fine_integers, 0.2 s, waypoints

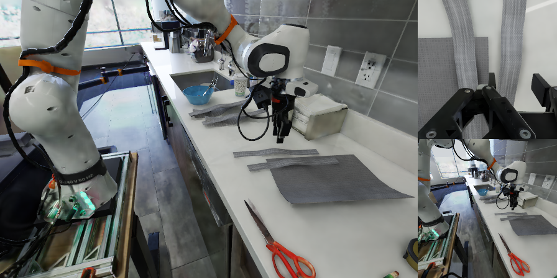R 632 5 76, 0 -2 -100, 24 97 -2, 48. Camera 275 -537 475, 16 82 -55, 97 -22 -4
63163,494,7634,3751,31150,-300,4803

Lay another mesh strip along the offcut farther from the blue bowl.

63336,773,7649,3571,31277,12,4769
